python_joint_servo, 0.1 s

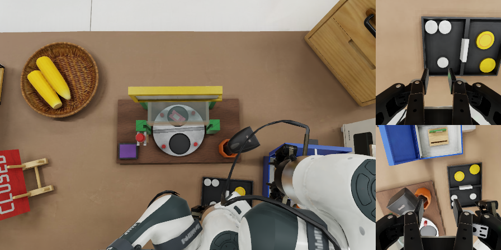R joints -64 -48 62 -115 41 87 94, 437 -192 258, -1 1 -100, -98 21 2, 47. L joints 9 11 -68 -125 14 131 -60, 319 -56 72, 1 -1 -100, -8 -100 1, 35. Camera 484 11 870, 13 1 -99, -1 -100 -1
right.servo_j([-1.120, -0.831, 1.085, -2.005, 0.716, 1.510, 1.634])
right.gripper.move(0.047)
left.servo_j([0.154, 0.197, -1.178, -2.182, 0.241, 2.278, -1.049])
left.gripper.move(0.035)

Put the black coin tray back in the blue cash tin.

right.servo_j([-1.051, -0.845, 1.071, -2.088, 0.714, 1.580, 1.473])
left.servo_j([0.302, -0.177, -1.220, -2.265, -0.203, 2.200, -0.656])
